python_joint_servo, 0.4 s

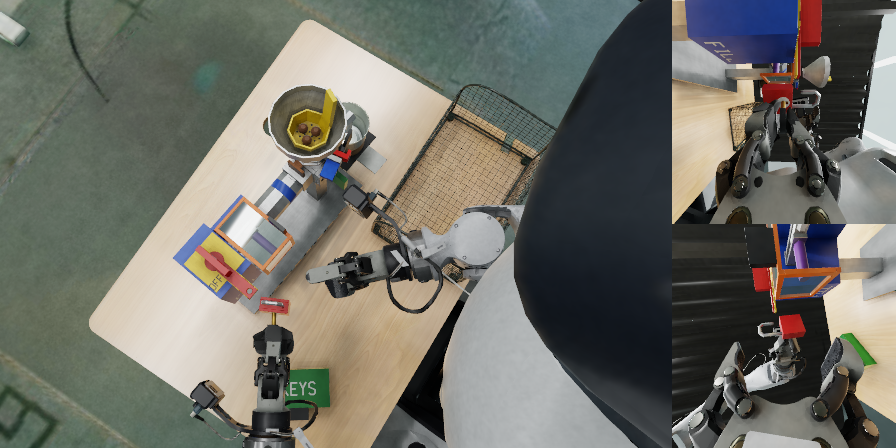R joints -113 -80 63 -111 -10 0 14, 291 46 265, 71 68 -21, -15 -14 -98, 109. L joints 54 -32 5 -86 -40 -56 0, 303 148 247, 53 -85 -2, 0 -3 100, 7. Camera 220 101 1107, 11 -17 -98, -84 -54 0
right.servo_j([-1.977, -1.403, 1.093, -1.931, -0.182, 0.001, 0.239])
right.gripper.move(0.109)
left.servo_j([0.951, -0.563, 0.079, -1.508, -0.692, -0.973, 0.001])
left.gripper.move(0.007)

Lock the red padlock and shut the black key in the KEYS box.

right.servo_j([-1.968, -1.417, 1.081, -1.918, -0.194, 0.001, 0.230])
left.servo_j([1.019, -0.564, -0.022, -1.509, -0.696, -0.947, -0.045])
left.gripper.move(0.000)
